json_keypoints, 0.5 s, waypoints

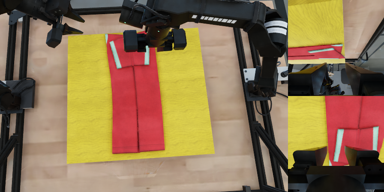R 123 -65 146, 3 11 -99, -4 99 11, 38. L 209 165 170, -9 -74 -66, 99 -12 -1, 38. Camera -178 -27 812, 22 -1 -98, -6 -100 -1
{"right": {"points": [119.3, -78.3, 264.8, 123.7, -94.5, 142.5, 121.6, -36.5, 148.6]}, "left": {"points": [220.5, 254.1, 250.1, 238.0, 161.7, 170.1, 180.3, 168.4, 170.8]}}

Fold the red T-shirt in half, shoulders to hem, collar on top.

{"right": {"points": [154.0, -134.1, 262.8, 190.3, -97.3, 150.7, 147.7, -59.9, 164.2]}, "left": {"points": [229.1, 201.6, 233.1, 245.9, 108.7, 153.6, 188.6, 115.8, 154.1]}}
